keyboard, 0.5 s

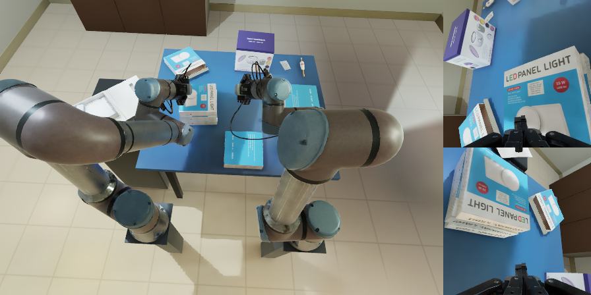R 94 789 745, -36 68 63, 0 -68 73, 0. L -136 792 740, 32 69 65, 2 68 -73, 0. Camera 986, 2 87 49, 100 -2 0

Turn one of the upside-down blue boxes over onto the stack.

R> d27 r5 s10 k7 q1 j2 L> d27 r5 s9 k7 e1 l1 x1
